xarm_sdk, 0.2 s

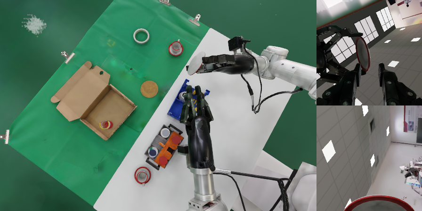R 416 -161 385, 68 64 35, 35 14 -93, 85. L 375 -86 387, 62 -79 3, 70 57 43, 28. Camera 402 84 886, 8 -13 -99, -83 -55 0
right.set_servo_cartesian([416.5, -160.5, 385.2, -69.2, -7.3, -49.3])
right.set_gripper_position(610)
left.set_servo_cartesian([375.4, -86.2, 386.9, 85.9, 64.2, 34.4])
left.set_gripper_position(197)

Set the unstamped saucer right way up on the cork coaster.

right.set_servo_cartesian([416.5, -160.7, 385.0, -69.3, -7.3, -49.3])
right.set_gripper_position(508)
left.set_servo_cartesian([373.9, -87.4, 388.1, 85.9, 66.8, 35.0])
left.set_gripper_position(184)
